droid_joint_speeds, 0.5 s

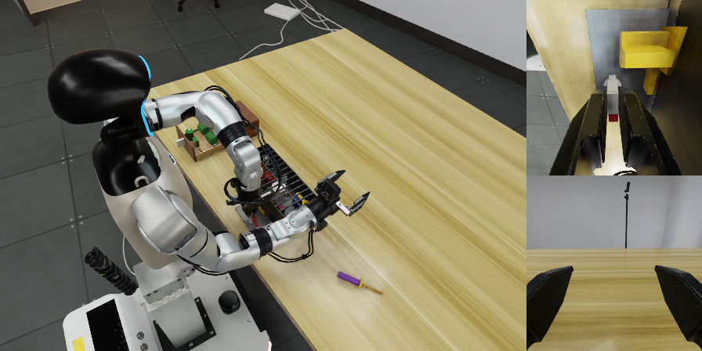R joints -23 -3 -5 31 5 -19 7, 437 -143 150, 98 9 17, 10 -100 -2, 78. L joints -88 10 -97 10 94 -66 5, 216 -21 32, 0 -1 -100, 100 2 0, 8. Camera -16 -480 790, 33 56 -76, 86 -51 0

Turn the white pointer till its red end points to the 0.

[0.00, 0.00, 0.00, 0.00, 0.00, 0.00, 0.00, 0.00, -0.01, -0.01, 0.00, -0.01, 0.02, 0.01, 0.00, 0.73]
